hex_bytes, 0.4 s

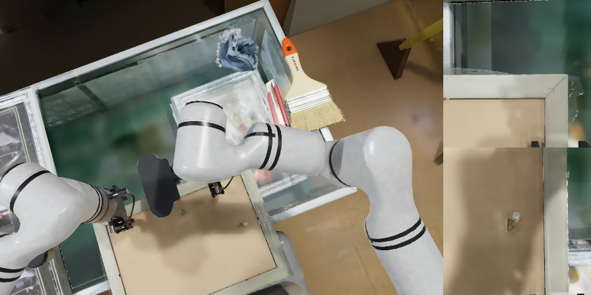R -20 715 77, 2 100 -4, -36 5 93, 43. L -199 714 11, 2 100 -3, -35 4 93, 44. Camera 755, 0 98 20, 100 0 0

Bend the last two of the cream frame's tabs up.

8027FC8488008008004997FF805848800800800489
